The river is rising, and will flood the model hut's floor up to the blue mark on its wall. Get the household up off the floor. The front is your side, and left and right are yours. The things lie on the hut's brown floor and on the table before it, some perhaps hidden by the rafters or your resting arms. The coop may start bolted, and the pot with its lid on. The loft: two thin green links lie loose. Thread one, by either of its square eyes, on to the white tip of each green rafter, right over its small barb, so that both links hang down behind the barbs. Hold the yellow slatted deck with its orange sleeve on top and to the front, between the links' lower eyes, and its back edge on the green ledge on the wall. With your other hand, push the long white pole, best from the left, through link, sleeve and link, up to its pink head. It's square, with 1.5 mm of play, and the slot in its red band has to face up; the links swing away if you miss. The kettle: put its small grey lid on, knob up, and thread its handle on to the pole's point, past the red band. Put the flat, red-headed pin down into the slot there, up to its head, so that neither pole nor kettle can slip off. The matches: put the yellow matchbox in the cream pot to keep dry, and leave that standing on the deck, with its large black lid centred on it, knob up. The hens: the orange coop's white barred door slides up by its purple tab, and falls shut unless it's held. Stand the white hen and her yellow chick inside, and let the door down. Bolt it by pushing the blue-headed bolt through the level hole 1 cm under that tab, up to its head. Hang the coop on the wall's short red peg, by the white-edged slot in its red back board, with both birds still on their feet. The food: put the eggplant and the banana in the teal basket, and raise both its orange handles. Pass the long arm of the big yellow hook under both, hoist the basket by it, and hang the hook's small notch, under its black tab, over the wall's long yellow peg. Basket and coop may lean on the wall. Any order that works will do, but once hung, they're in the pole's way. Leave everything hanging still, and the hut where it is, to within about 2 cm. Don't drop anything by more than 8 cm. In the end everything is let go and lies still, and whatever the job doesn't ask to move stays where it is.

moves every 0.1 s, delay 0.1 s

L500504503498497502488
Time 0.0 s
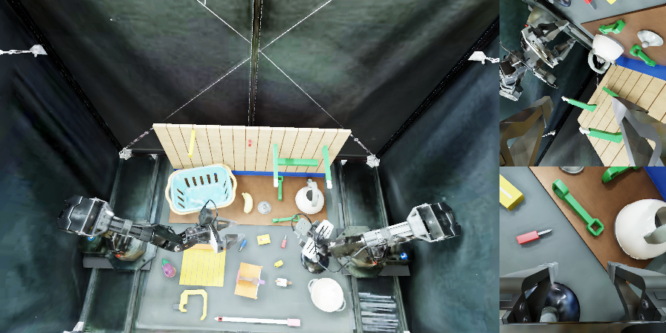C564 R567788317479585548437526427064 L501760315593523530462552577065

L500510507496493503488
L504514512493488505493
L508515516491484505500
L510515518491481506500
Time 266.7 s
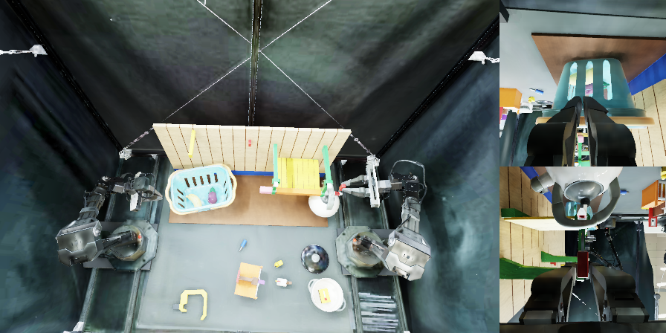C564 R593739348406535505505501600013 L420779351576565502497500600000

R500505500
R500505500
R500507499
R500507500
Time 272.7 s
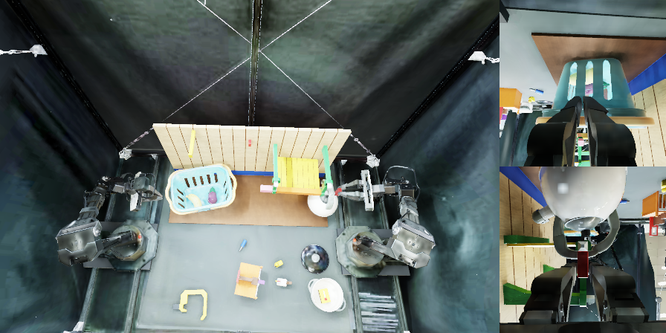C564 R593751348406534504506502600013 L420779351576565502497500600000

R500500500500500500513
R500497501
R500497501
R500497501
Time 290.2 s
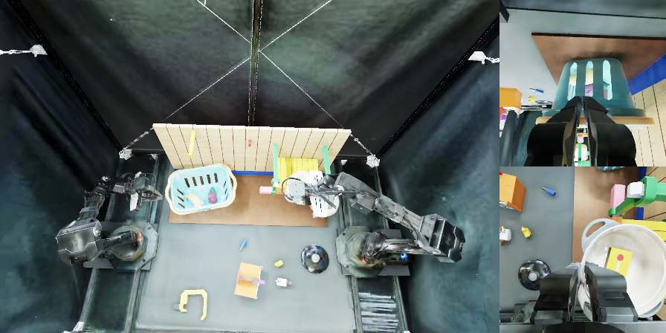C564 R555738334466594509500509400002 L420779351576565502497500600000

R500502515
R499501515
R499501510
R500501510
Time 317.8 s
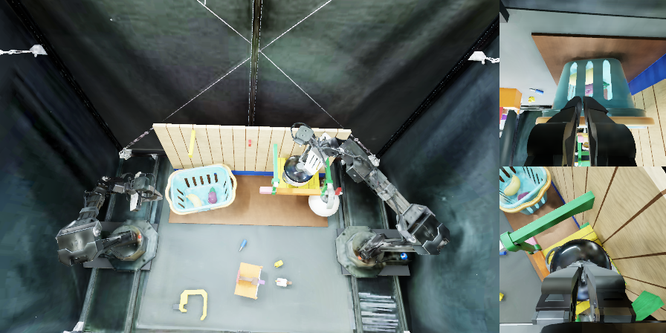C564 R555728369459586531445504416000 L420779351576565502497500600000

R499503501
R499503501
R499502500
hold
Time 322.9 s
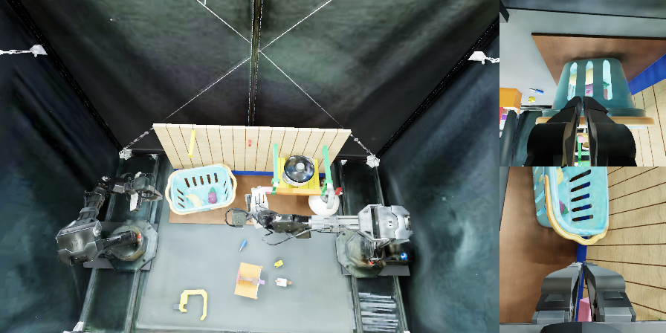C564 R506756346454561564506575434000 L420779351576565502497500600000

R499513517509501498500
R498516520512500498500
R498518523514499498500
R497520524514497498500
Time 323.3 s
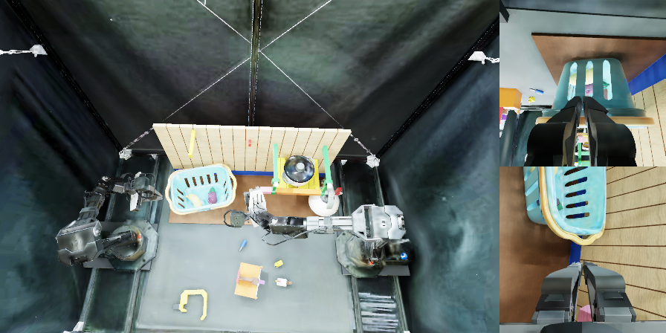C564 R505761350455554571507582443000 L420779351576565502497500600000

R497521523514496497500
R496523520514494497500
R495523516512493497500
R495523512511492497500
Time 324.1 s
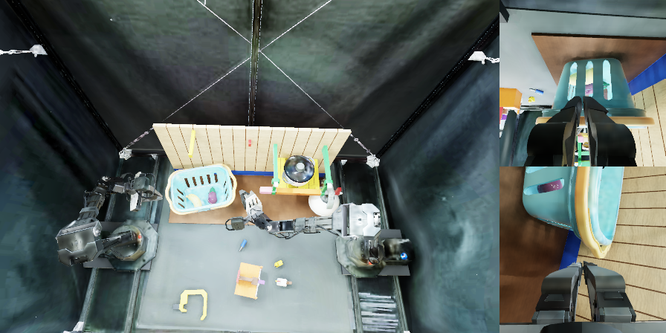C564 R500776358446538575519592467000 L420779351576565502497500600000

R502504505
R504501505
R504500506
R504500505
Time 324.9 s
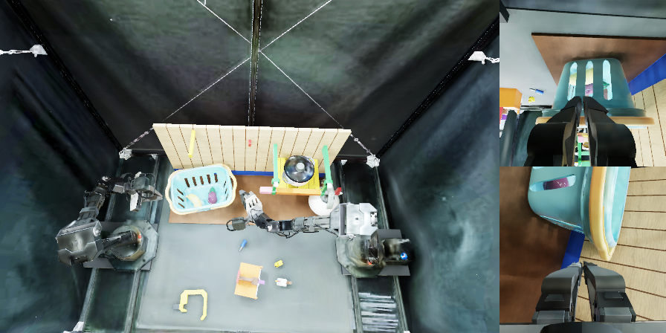C564 R500778359444537574522593470000 L420779351576565502497500600000

hold
hold
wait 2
R496501504 L506503502
R493501509 L510506503
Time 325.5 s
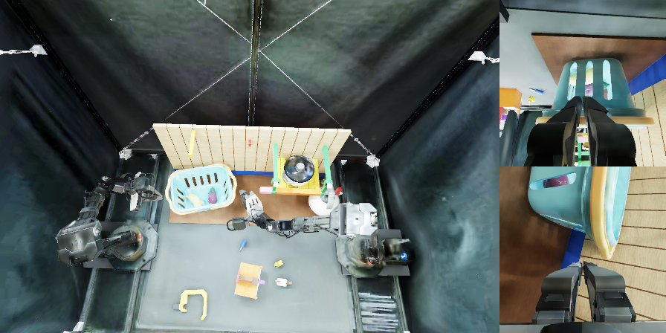C564 R501779359444537574522593470000 L420779352576565502497500600000

R492504511 L512506502
R489504512 L514505501
R487504512 L516504501
R488502510 L514502500
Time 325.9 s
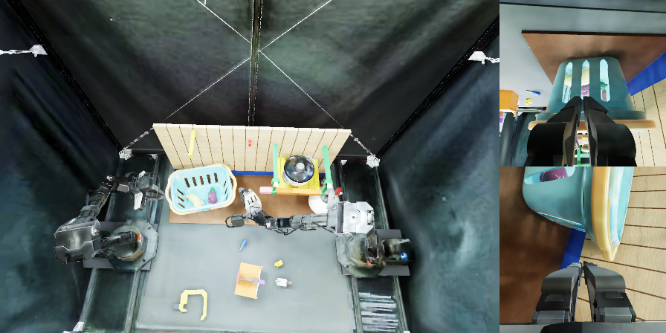C564 R499780363445537575522593470000 L423781353575566503498499600000

R487501506 L508496499
R485498504 L503490499
R485498503 L501485499
R489498502 L501488500
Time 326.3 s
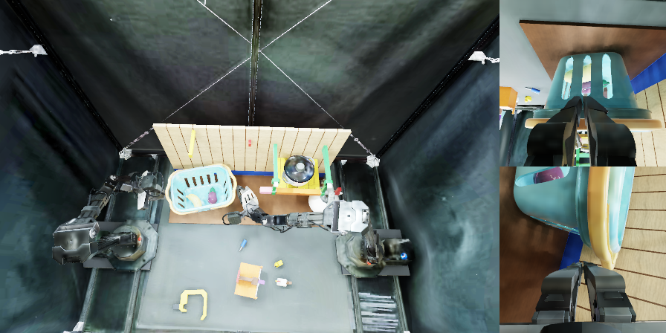C564 R496781365445537575521593469000 L426779353576565502497501600000

R493492502 L501487501
R495487500 L501485501
R495482500 L502482501
R495481499 L501486501
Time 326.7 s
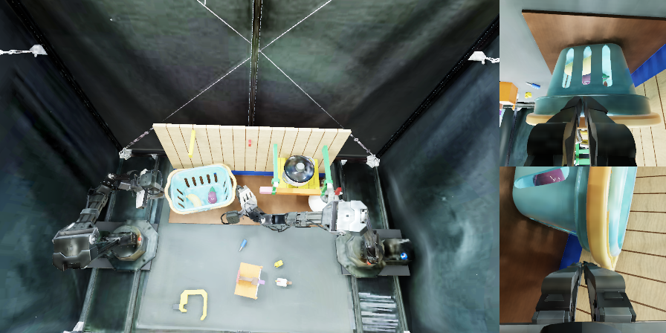C564 R495781366446539575523592469000 L426775353576565502497501600000

R495476500501499503500 L503486501
R494474500501499503500 L504485502
R493471499501499503500 L506482502
R493475500 L505487502
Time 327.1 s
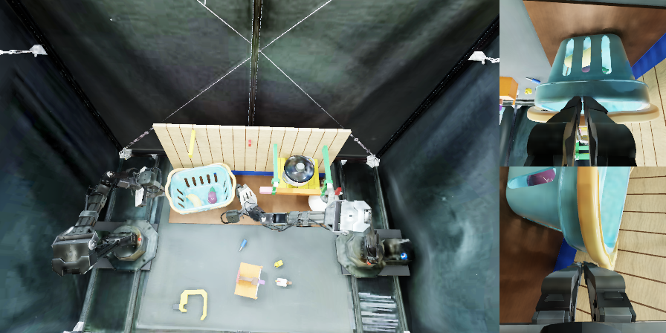C564 R495777366445539574523592469000 L427770353576565502497501600000

R492475500 L505487502
R491474499 L507485502
R490471498500499503500 L508483503
R491475498500499503500 L507487502
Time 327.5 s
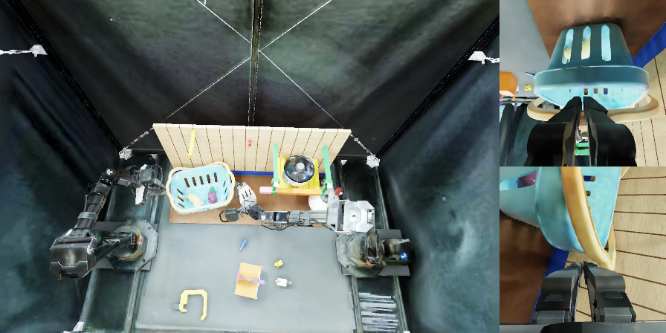C564 R494773366446539575523592469000 L429766353576565502497501600000

R489476497501499503500 L507488503
R488474497501499503500 L508486504
R486472495501499503500 L510485504
R488476495501499503500 L508488503
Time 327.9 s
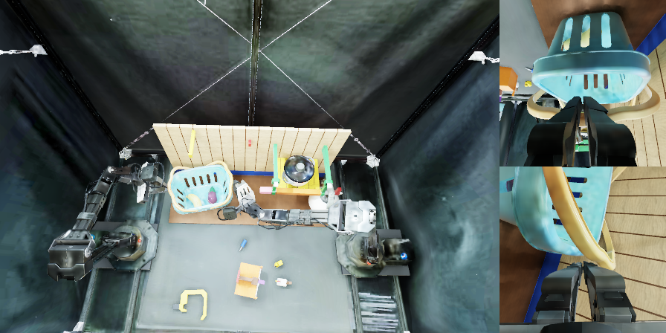C564 R493769366446539575523592469000 L431763354576565501497501600000

R487476493501498503500 L508488503
R486475493501498503500 L510487504
R483473491500498503500 L512485505
R486476491500498503500 L509488504
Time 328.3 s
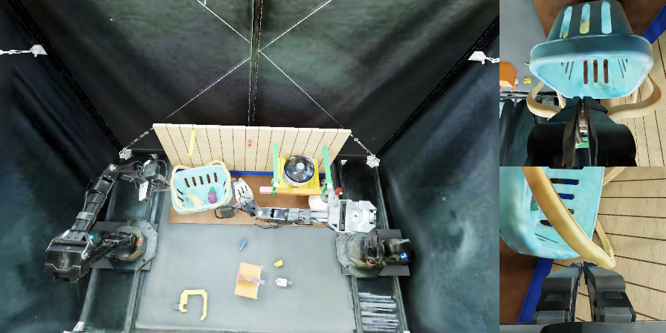C564 R491765367447539575523592469000 L434759354576565501497502600000

R485477491501498503500 L509489504
R483476491501498503500 L511488505
R482476491501498503500 L514487505
R485482491500498502500 L511490504
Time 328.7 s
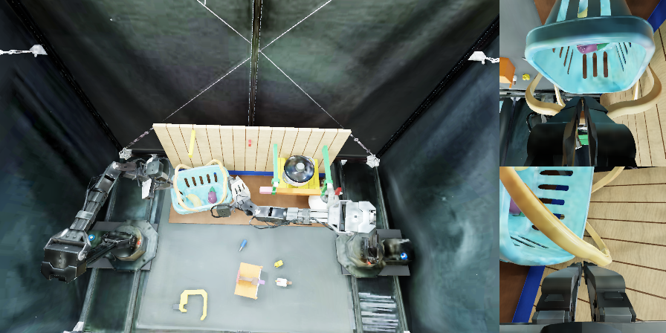C564 R488759366446538576521593469000 L438756355576565501497501600000

R484485491 L511491505
R482486491 L512491505
R480486490 L514490506
R483489490501497501500 L511492504
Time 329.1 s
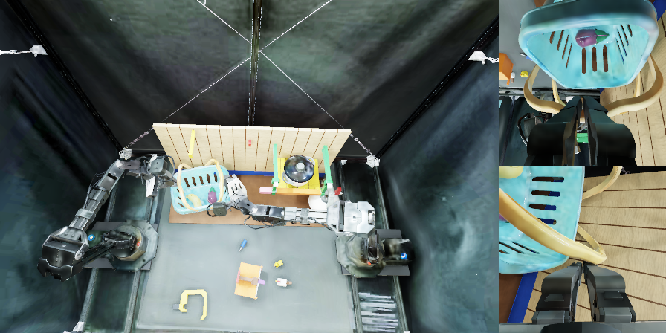C564 R485756366446538576521593469000 L441754356576566501497501600000

R483490490501497501500 L508494505
R481490490 L508495505
R480488490 L509494504
R482490490 L508494504
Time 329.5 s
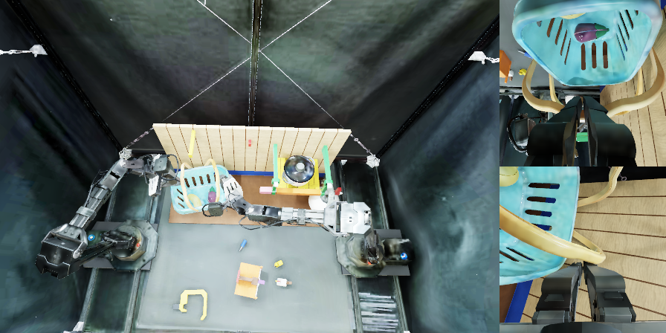C564 R481753365446537576521593469000 L444752356575566501498501600000

R483491490 L507495504
R483491490 L507495504
R483493490 L507495504
R483492489 L506495504
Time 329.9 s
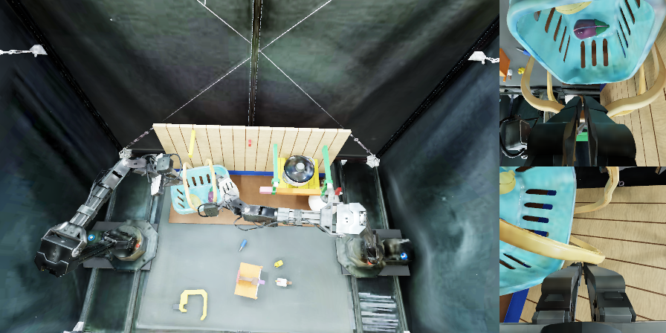C564 R477752365446537576521593469000 L447752357575566501498501600000

R485491490 L505495504
R486492491 L505495504
R487492491 L505496503
R487492491 L506496503
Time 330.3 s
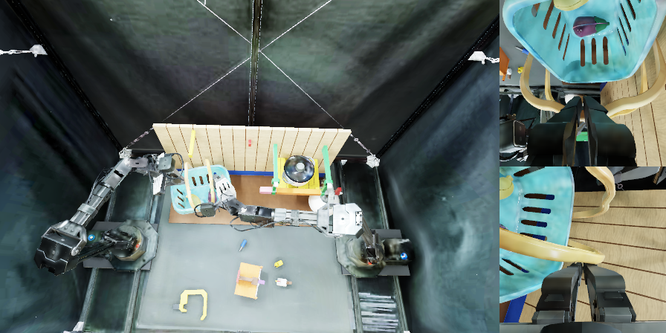C564 R475751364446538576521593469000 L448751357575566501498501600000

R487493490 L506495504
R488493490 L506496504
R488493490 L505496503
R488493490 L505495503
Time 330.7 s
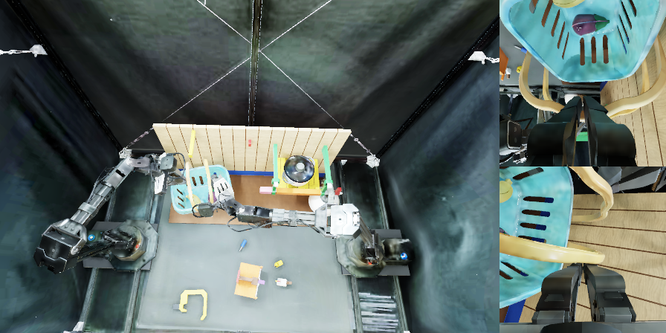C564 R473751364447538576521593469000 L450751357575566501498501600000

R489493491 L504495503
R489493491 L505495503
R488493490 L506495504
R487492490500497502500 L507496504
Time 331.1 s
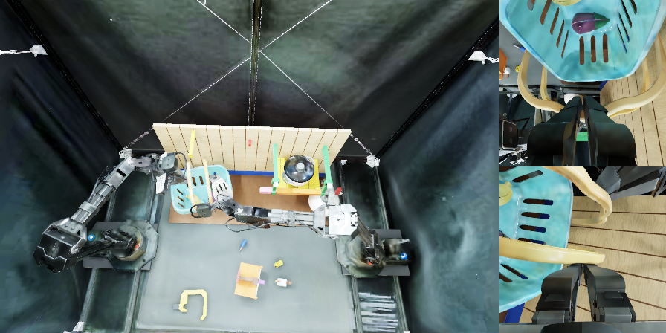C564 R472751364447538576521593469000 L451751358575566501498501600000

R487492490501498502500 L507496503
R488493491 L506495503
R488492490501497501500 L505495503
R490492491501497501500 L504495503
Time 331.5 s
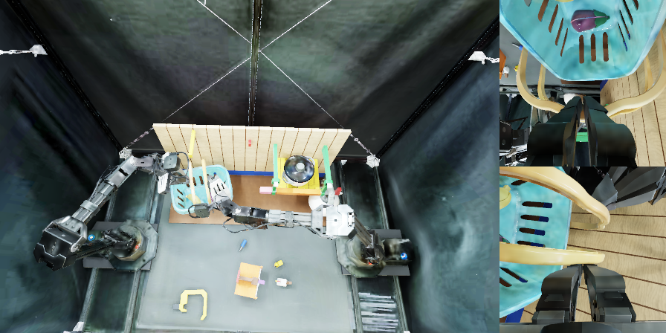C564 R470751363447537576521593469000 L452751358575566501498501600000

R492492492500497501500 L503496503
R493492492501497502500 L502496503
R493492492501497502500 L502495502
R492493491501497502500 L502495502
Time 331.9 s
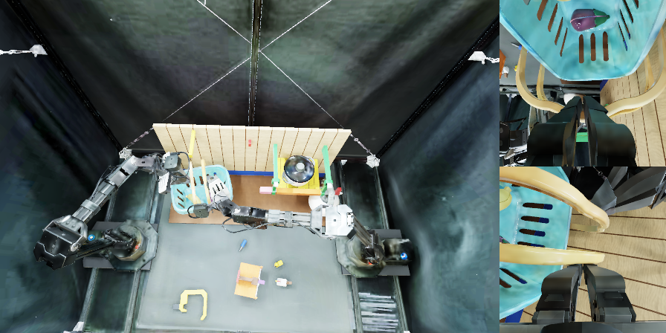C564 R469751363446538576521593469000 L453751358575566501498501600000

R494494492 L502496502
R497495495 L502496502
R498498498 L501498501
R500497500
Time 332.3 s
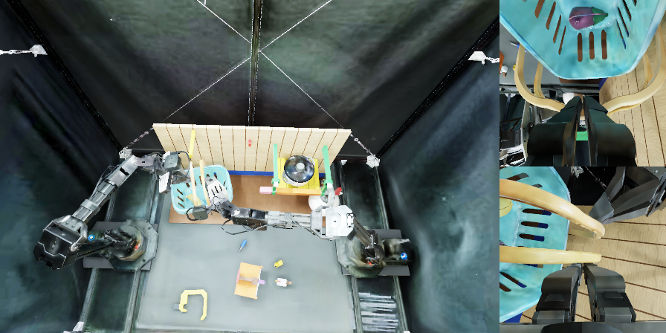C564 R468750361444537575521593470000 L453750359575566502498500600000

hold
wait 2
R503500500 L497499499
R505500499 L494500499
R507499499 L492500499
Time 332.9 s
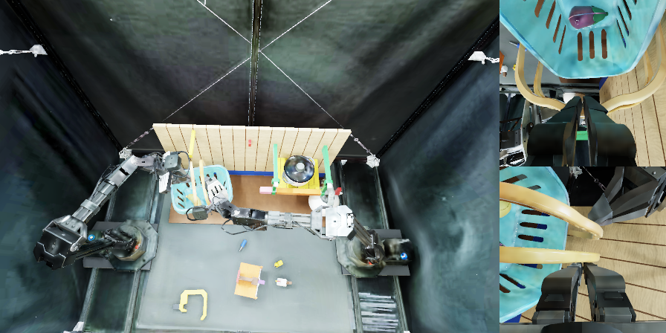C564 R468750361444536575521593470000 L453750358576566501498500600000

R509498500 L491501499
R509494500 L491502499
R508495499 L492503498
R507495499 L493505498
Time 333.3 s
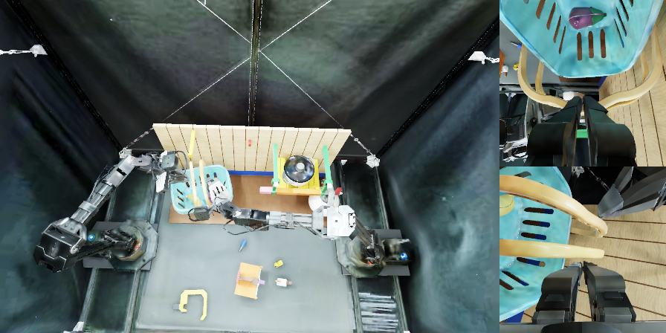C564 R469750361444536575521593470000 L451749358576565502498500600000

R507496498 L493505498
R507495499 L493505498
R508496499 L493504498
R508496499 L493504497
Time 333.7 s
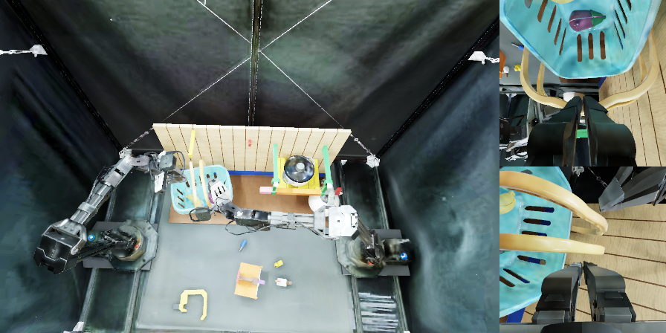C564 R470750360444536575521593470000 L449749358576565502498499600000

R508495499 L493505497
R507496498 L493504497
R508496499 L493505498
R508496499 L493504497
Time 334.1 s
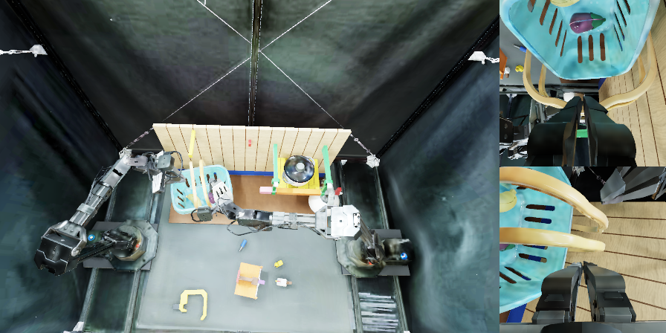C564 R472750360444536575521593470000 L448749358576565502498499600000

R508496500 L493504498
R506496499 L495504498
R505496499 L496505498
R504497499 L497505498
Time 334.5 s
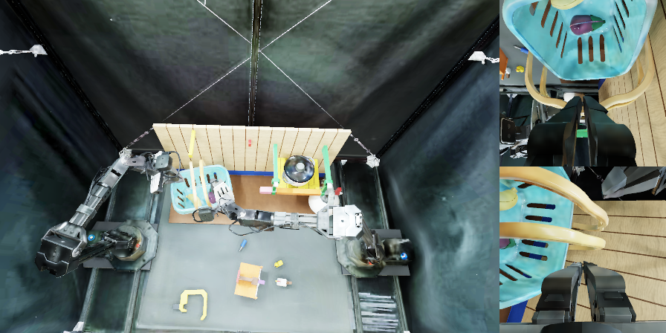C564 R473750360444536575521593470000 L446749358576565502498499600000

R504497499 L498504499
R504496500 L498504498
R503497500 L498504498
R502499500 L498504499
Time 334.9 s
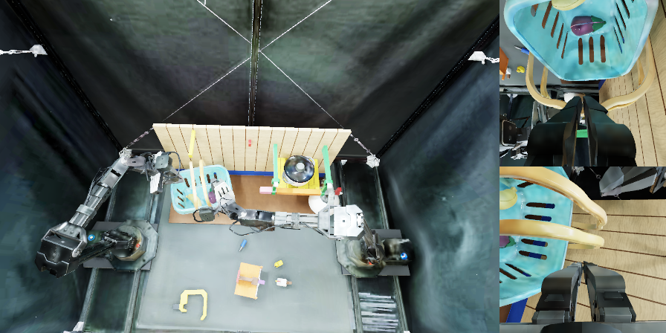C564 R474749360444536575521593470000 L446749358576565502498500600000

L499502500
hold
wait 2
R500499500500500500533
R500500500500500500533
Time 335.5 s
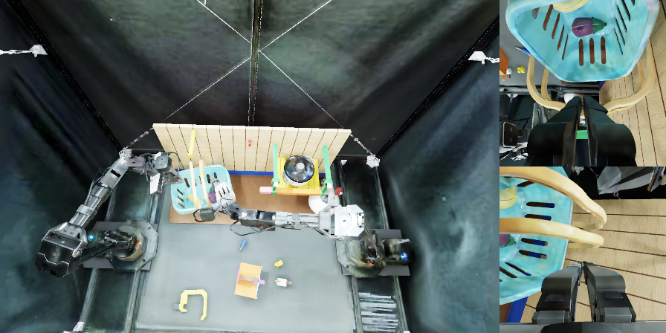C564 R474749360444536575521593470005 L446750357576565502497500600000

R499500499500500500524
R500500500500500500506
hold
hold
